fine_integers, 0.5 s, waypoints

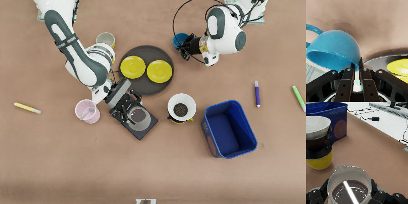R 629 -36 108, 45 70 -55, 84 -54 0, 73. L 267 150 56, -37 -55 -75, 92 -33 -21, 9. Camera 880 28 1038, -32 -1 -95, -1 100 0
62899,-3621,10780,-21336,-11653,-11423,7346,26661,15027,5638,21797,16690,-9785,874

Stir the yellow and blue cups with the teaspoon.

61398,-6055,15970,-21442,-11614,-11331,8842,28365,15800,12389,22877,15963,-9225,3759
